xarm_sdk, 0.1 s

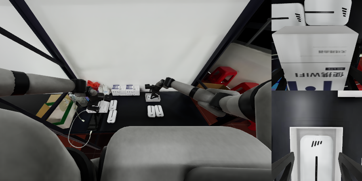R 542 -89 50, 0 37 -93, 100 1 0, 69. L 375 328 125, 1 0 -100, -100 -1 -1, 86. Base. Camera 62 62 609, 70 0 -72, 0 -100 0
right.set_servo_cartesian([542.5, -88.9, 49.9, 179.9, -21.9, 90.4])
right.set_gripper_position(648)
left.set_servo_cartesian([374.6, 328.4, 125.2, -179.6, -0.1, -89.5])
left.set_gripper_position(808)
base.move(0.0, 0.0, 0.0)

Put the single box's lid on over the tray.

right.set_servo_cartesian([541.8, -88.0, 53.3, 179.5, -22.0, 91.0])
right.set_gripper_position(661)
left.set_servo_cartesian([374.7, 328.3, 125.4, -179.5, -0.1, -89.5])
left.set_gripper_position(756)
